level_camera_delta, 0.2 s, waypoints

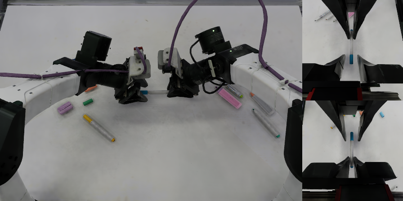R 50 703 344, -80 61 -1, -1 1 100, 11. L -24 708 346, 87 50 1, 2 -2 -100, 46. Camera 802, -1 91 41, 100 1 0

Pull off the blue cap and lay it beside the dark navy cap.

R501502500500500499489 L500499499500500500456
